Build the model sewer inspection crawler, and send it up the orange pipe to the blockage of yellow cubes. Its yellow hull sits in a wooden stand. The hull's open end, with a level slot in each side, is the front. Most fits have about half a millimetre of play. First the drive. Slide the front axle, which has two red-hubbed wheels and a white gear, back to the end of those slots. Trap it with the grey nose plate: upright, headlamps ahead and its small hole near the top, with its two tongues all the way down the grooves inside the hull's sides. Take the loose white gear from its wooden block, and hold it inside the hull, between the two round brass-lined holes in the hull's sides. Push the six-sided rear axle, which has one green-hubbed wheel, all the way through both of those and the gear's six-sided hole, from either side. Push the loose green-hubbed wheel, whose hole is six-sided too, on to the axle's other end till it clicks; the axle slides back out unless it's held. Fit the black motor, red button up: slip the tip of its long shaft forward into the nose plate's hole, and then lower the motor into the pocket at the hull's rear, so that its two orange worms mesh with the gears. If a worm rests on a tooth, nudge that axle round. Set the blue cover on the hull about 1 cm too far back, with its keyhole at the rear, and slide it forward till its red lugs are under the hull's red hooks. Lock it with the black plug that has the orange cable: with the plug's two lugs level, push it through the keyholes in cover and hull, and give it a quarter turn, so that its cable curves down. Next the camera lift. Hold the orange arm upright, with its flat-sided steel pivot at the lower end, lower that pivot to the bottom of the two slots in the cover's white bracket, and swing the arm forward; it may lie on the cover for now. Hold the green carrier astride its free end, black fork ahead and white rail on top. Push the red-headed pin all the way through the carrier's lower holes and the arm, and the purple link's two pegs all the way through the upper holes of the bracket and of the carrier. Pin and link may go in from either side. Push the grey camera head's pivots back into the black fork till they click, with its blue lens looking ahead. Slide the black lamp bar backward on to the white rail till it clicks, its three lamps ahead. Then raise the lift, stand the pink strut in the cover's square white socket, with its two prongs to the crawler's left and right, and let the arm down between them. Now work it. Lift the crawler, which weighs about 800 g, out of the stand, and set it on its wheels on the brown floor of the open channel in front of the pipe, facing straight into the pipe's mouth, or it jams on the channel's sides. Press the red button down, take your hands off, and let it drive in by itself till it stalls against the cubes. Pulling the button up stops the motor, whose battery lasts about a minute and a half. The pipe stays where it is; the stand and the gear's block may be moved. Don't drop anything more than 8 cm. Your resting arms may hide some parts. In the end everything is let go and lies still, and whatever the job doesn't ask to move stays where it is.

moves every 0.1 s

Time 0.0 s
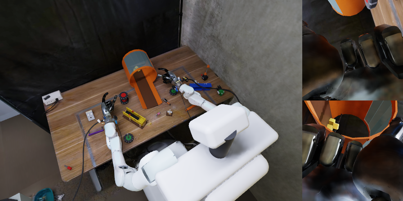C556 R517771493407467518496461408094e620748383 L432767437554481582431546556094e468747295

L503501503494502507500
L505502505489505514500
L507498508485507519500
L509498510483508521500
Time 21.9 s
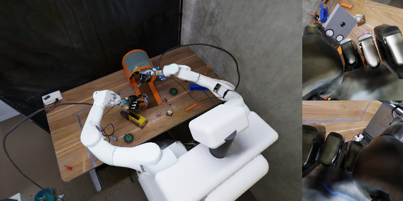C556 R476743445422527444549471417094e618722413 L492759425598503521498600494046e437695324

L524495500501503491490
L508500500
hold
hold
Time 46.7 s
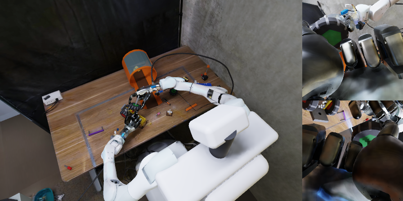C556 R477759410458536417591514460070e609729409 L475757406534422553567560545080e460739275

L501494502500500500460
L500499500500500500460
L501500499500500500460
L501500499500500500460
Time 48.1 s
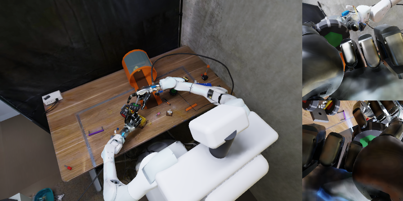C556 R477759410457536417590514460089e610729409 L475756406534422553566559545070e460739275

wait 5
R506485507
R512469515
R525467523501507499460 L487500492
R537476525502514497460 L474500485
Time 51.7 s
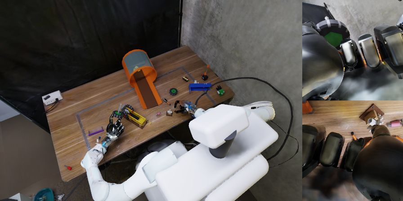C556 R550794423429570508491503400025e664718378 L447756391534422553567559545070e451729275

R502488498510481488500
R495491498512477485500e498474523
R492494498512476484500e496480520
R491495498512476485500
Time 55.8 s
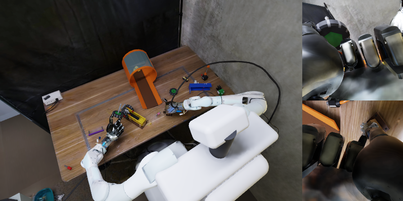C556 R539801424500598519598504481002e655717392 L447756391534422553567559545070e451729275

R502501501
hold
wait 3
R498483500500499499500 L503512496493500504490
R495466499500497499500 L506524493487501508490
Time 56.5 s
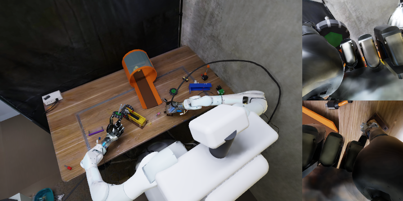C556 R540799423502599517598501481002e654716393 L448759390536427558564565541070e450727273

R474454497500488501500 L510534488481502512490
R459455495500480501500 L512538487479501513490
R446460494500475501500 L514540485478501514490
R439466494500472502500e444524531 L515541485477502514490
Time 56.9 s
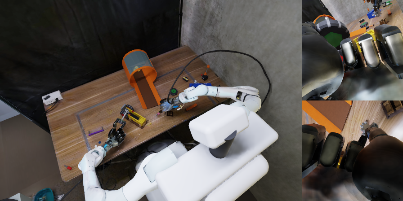C556 R526786418499599515599499510002e644718401 L452775385548456576550585517070e448719265

R435472492499471502500e432520533 L514538486478502513490
R434475491499472502500 L514535487480502512490
R435480489499471501500 L514532490482502511490e502498495
R436484489499471501500 L512527493485502510490e503504498
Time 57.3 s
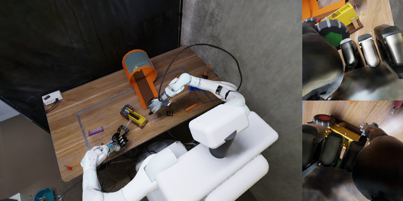C556 R506781414495599510590500544002e621722412 L456788381555486583536593493070e447715262

R439489489499472501500 L512516502490501506490
R442493488499474500500 L513511508493500504490
R457496490499481500500e441467513 L510505508497500502490
R470497492500487500500e462467510 L505501504
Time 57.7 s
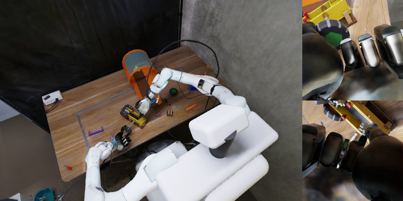C556 R484780408491600504569503573002e591714418 L460794382556499583529594482070e448717263

R480502499502490499500
R481504498501490499500 Le504508500
R481508495500491500500 Le504508500
R484515496501493500500e475483498
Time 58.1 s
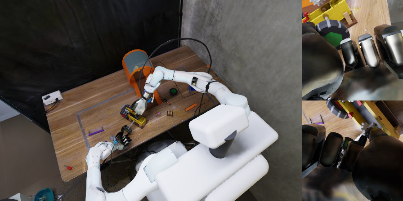C556 R477783407491600503559503580002e581707419 L460793382556498583529594482070e449718263

R491511497501496499500e486488500
R499504501
R498498501
R499499499
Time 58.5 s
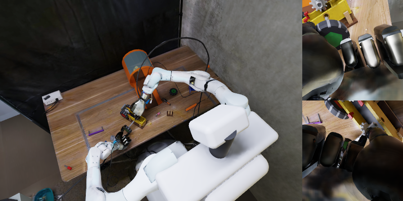C556 R476785407492600503558502582002e578704418 L460793382555498583529594482070e449718263

hold
R499499498
R499499498
hold
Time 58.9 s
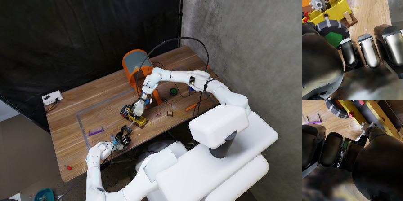C556 R476785407492600503557502582002e578704418 L460794382555498583529594482070e449719263

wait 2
R500502501499505500500
R501505501499509500500
R502506500498507501500
R502506499498503501500
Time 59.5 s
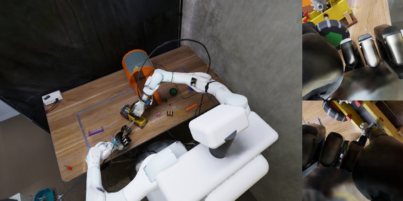C556 R476787407492600504563502578002e580707418 L460794382555498583529594482070e449719263

R500504500e501496502
R499503501e500493503
R501504504
R501504504
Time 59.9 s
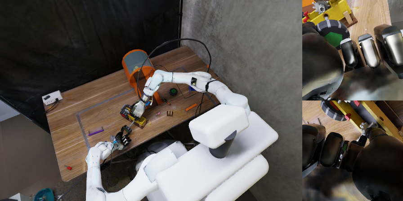C556 R476788406492600503564503577002e580706419 L460794382555498583529594482070e449719263

R501505502
R501508502
R501509502
R500500500500500500500
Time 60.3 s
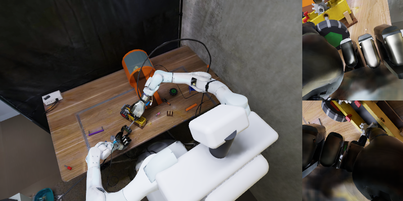C556 R475789407491600502564504577002e580706419 L460794382555498583529594482070e449719263

R500500500
hold
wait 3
R500499501
R500497501
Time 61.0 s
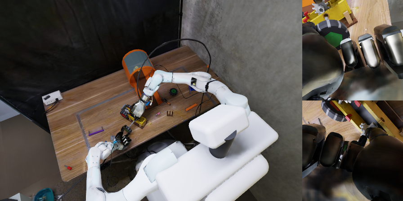C556 R475789407491600503563504577002e580706419 L460794382555498583529594482070e449719263

R500496500
R499495500
R499495500
R499496500
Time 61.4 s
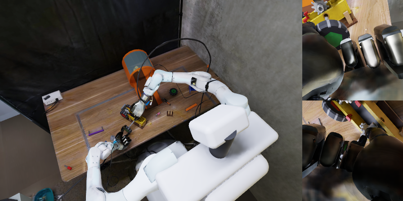C556 R475788407491600503563503577002e580706419 L460794382555498583529594482070e449719263

R499498500
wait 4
R501499502502501497500
R503499503504501493500
R500498501503500496500
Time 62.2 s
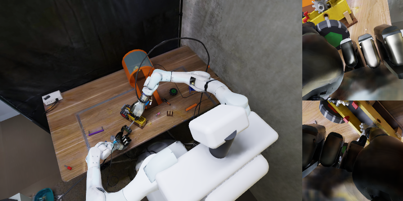C556 R476788408496600505564499576002e578705418 L460794382555498583529594482070e449719263

R498497499
R500501499
R500503500
R500505500e499495501
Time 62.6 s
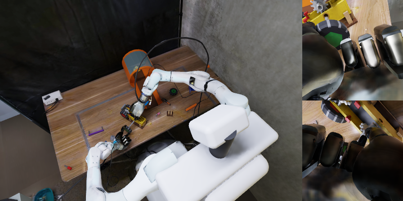C556 R475787407496600506564498577002e577704418 L460794382555498583529594482070e449719263

R501506500e499494502
R502508502
R501508502
R500508501
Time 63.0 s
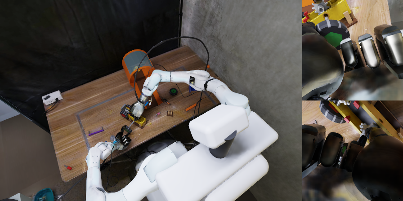C556 R475789407496600506564499577002e577703419 L460794382555498583529594482070e449719263

R500500500500500500500
R500500500
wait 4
R502501499503500499500
R504500499506500497500
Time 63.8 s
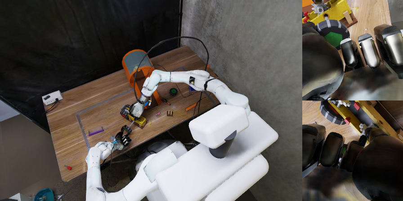C556 R475789408497600509564495576002e577703419 L460794382555498583529594482070e449719263

R503500498504500496500
R501500498501500496500
R499499500499500497500
R499499500497500498500e491489500
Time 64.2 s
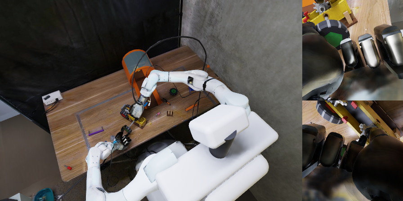C556 R476789407502600509564492576002e574702418 L460794382555498583529594482070e449719263

R499500500497500501500e498491502
R499500500498500503500
R500500499499500503500
R500500499501500503500
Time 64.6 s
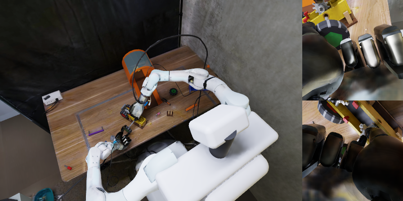C556 R476789407499600508564495577002e575700419 L460794382555498583529594482070e449719263

R501501500503500502500
R501501501504500500500
R501501500502500498500
R501501499500500496500
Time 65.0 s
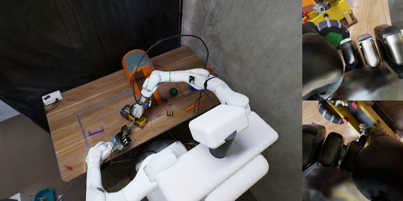C556 R476789407500599511564492576002e576700419 L460794382555498583529594482070e449719263

R499500499498500497500
R499499500497500498500
R499499500497500501500
R499500500498500503500
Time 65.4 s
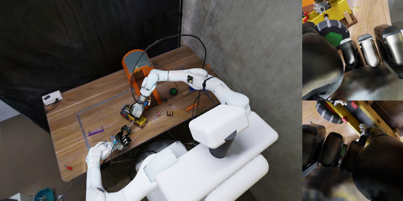C556 R476789407501600508564494577002e574699418 L460794382555498583529594482070e449719263

R499501500499501504500e509499505
R500502500501501503500e511499505
R503502502502500500500
R503501501502500497500
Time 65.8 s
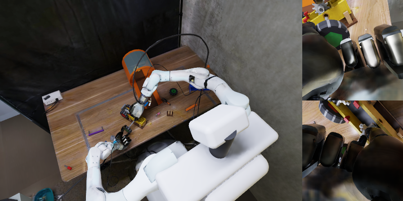C556 R476789407498600508565495576002e576699420 L460794382555498583529594482070e449719263

R502504501
R500507500
R501508500
R502511499
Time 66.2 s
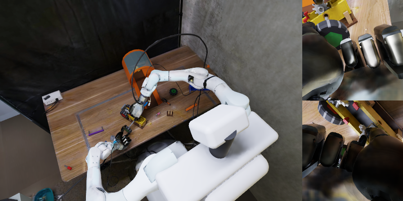C556 R475789408499600509564494576002e575699419 L460794382555498583529594482070e449719263

R500500500
R500500500
hold
hold
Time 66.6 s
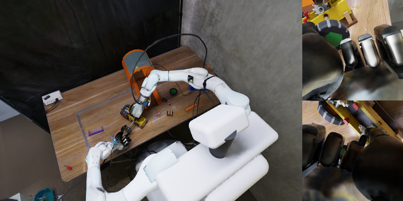C556 R475789408500600509564493576002e574698419 L460794382555498583529594482070e449719263

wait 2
R501498500
R501495500501501500500
R500494499
R501495499
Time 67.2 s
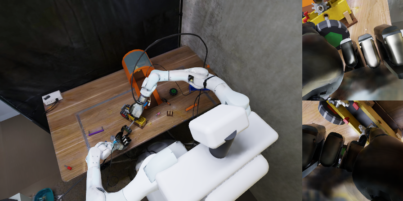C556 R476788408500599510565492576002e575698419 L460794382555498583529594482070e449719263

R503497499
R502498500
hold
R500501500
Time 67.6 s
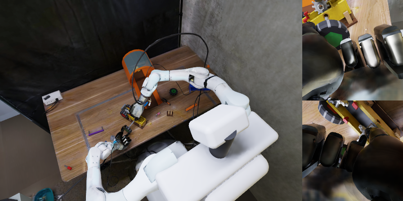C556 R476788408500599510565492576002e575698420 L460794382555498583529594482070e449719263

R500502500
R500504500
R499504500
R499506500
